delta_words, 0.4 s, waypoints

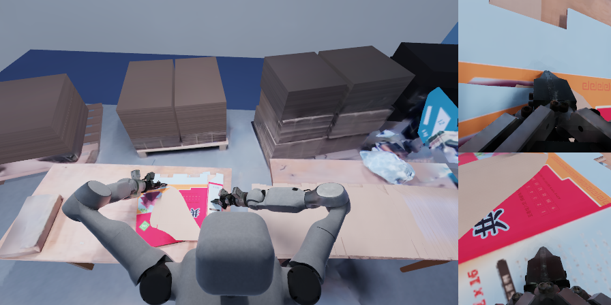R -78 1122 533, -78 59 22, 27 0 96, 0. L -366 1150 658, 43 75 50, 87 -50 -1, 0. Camera 1165, 2 78 63, 100 -2 0

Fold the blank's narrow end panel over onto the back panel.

R left 3 down 11 away 2 tipaway 0 L left 1 down 1 near 1 tipaway 0 open 1
